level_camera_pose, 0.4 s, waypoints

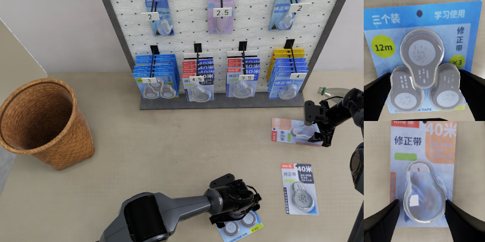R 364 907 437, -27 96 7, 18 -3 98, 64. L 66 912 164, 0 100 0, 91 0 41, 93. Camera 927, -9 87 48, 99 11 0
R591727359473596507518497598064 L517728291500600500591500541093

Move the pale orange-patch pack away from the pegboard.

R587718356477597510525496597022 L513718294512599506592487537051
